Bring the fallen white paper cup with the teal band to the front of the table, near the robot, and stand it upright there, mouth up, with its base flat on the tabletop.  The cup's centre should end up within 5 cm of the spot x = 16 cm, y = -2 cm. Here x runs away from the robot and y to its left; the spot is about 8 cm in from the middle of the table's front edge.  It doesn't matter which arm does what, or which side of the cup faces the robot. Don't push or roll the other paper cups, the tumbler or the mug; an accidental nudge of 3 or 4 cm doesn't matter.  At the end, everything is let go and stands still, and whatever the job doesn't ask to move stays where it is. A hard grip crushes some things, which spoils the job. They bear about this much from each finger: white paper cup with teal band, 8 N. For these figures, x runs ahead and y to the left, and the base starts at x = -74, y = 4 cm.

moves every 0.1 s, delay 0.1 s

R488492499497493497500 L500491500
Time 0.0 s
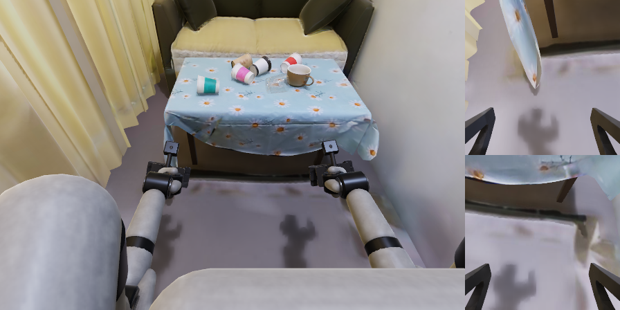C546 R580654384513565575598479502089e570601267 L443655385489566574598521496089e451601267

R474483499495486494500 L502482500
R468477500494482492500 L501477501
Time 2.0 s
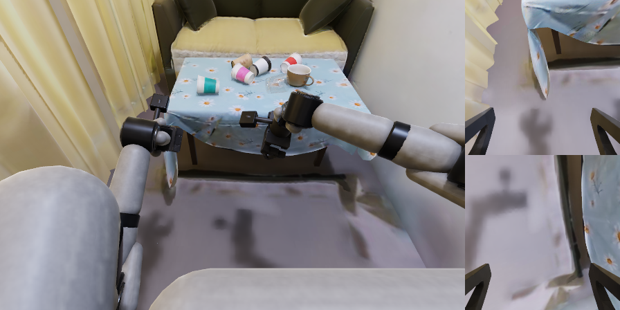C546 R524617379486594532520471593089e583554299 L443612384488566574598521496089e446597271

R470476499495483492500 L501475501
R469475499495483492500 L501476501
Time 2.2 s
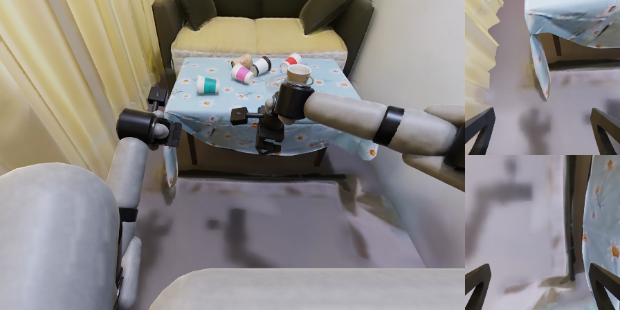C546 R518613378487595527508474596089e580548302 L443607384488566574598521496089e445596273

R469475499495482492500 L501476501
R480484499497489495500 L501484501
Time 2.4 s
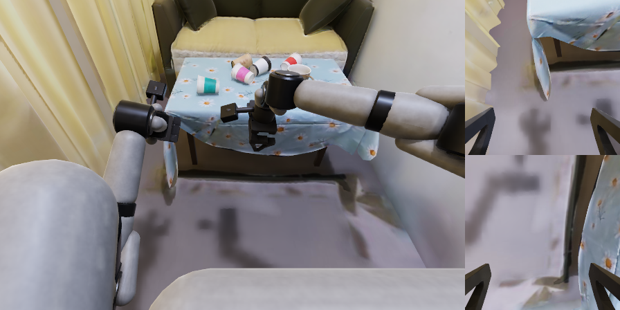C546 R512608378489597521495478597089e575543305 L443603384488566574598521496089e445595275

R492493501500496498500 L502493502
L502501500
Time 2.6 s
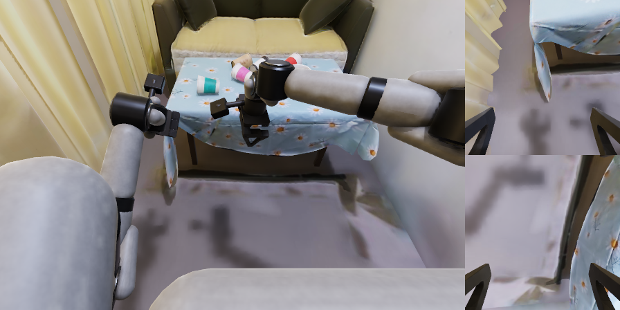C546 R508605378489597520488479597089e572540306 L443600385488566574598522497089e444594276

R504503500 L502502500
R503502499 L502502500
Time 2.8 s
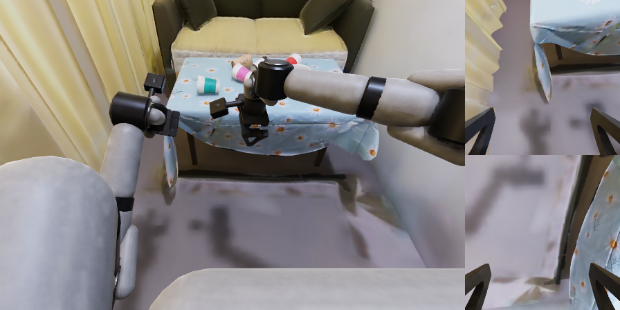C546 R508605378489597520488479597089e572540307 L443599385488566575598522497089e444594276

R503502499 L502501500
R503502499 L501502499
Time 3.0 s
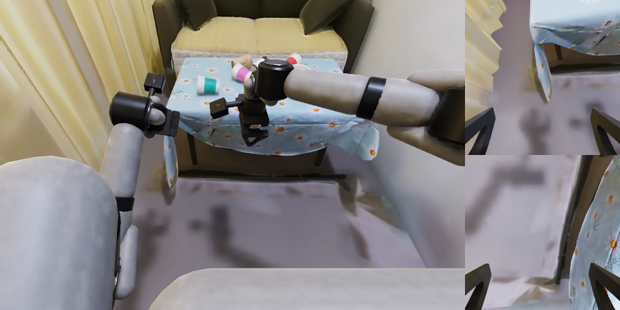C546 R508605378490597520488479597089e572540307 L443599385488566574598522496089e444594276

hold
hold
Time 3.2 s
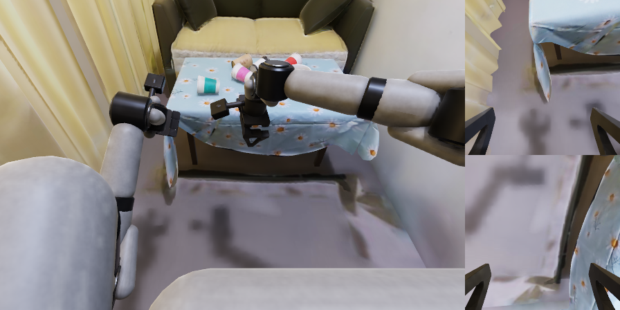C546 R508605378490598520488479597089e572540306 L443600385489566574598521496089e444594276

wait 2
B505502500
B509504500
B514506500
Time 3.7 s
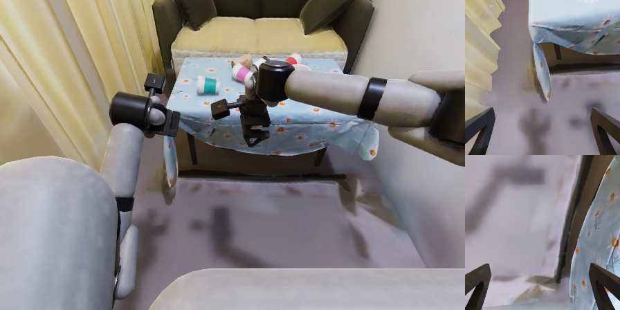C546 R509605378490598520488479597089e572540307 L443600385489566574598521496089e444594276

B517507500
B518507500
